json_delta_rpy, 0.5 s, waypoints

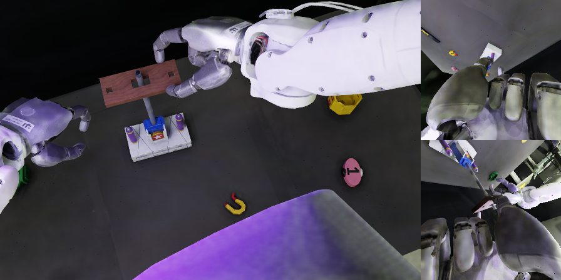R 523 -33 251, 8 71 -70, -99 10 0, 46, tips -33 -68 203, -31 -125 201, -14 -76 99, 6 -79 90, 22 -88 79. L 525 149 145, 7 -21 -98, 91 -40 15, 23, tips -43 80 195, -40 110 194, -18 73 100, 1 74 93, 22 80 85. Camera 187 29 789, 35 -14 -93, -37 -93 0

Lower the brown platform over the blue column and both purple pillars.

{"right": {"position": {"x": -0.4, "y": 0.2, "z": -99.2}, "grip": 0.00, "thumb": {"thumb_x": -0.2, "thumb_y": 0.5, "thumb_z": 0.1}, "index": {"index_x": 0.2, "index_y": 0.5, "index_z": -0.1}}, "left": {"grip": 0.26, "thumb": {"thumb_x": 0.0, "thumb_y": 0.1, "thumb_z": 0.0}, "index": {"index_x": 0.1, "index_y": -0.4, "index_z": -0.2}, "ring": {"ring_x": 0.1, "ring_y": -0.1, "ring_z": 0.1}}}
